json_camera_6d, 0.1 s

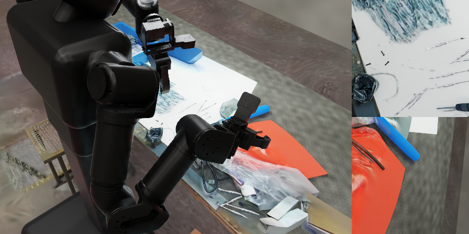R 240 48 1018, 47 -4 88, 81 42 -41, 94. L -56 -107 1160, -1 71 71, 38 65 -65, 71. Camera 924, 0 -71 -70
{"right": {"position": [0.240, 0.048, 1.018], "rotation": [0.353, -0.908, -0.223, 0.812, 0.416, -0.410], "gripper": 0.094}, "left": {"position": [-0.056, -0.107, 1.160], "rotation": [0.925, -0.264, 0.274, 0.381, 0.655, -0.653], "gripper": 0.071}}

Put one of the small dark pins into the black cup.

{"right": {"position": [0.240, 0.048, 1.018], "rotation": [0.353, -0.908, -0.223, 0.812, 0.416, -0.410], "gripper": 0.094}, "left": {"position": [-0.056, -0.106, 1.161], "rotation": [0.926, -0.259, 0.273, 0.376, 0.655, -0.655], "gripper": 0.070}}
